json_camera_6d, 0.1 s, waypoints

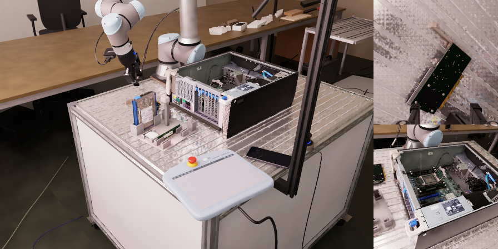R -217 -202 1518, 23 60 76, 17 -80 58, 55. Camera 746, 0 -87 -50
{"arm": {"position": [-0.217, -0.202, 1.518], "rotation": [-0.960, 0.005, 0.281, 0.165, -0.797, 0.580], "gripper": 0.055}}

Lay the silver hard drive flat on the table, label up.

{"arm": {"position": [-0.211, -0.233, 1.462], "rotation": [-0.976, 0.209, -0.067, -0.196, -0.690, 0.697], "gripper": 0.058}}
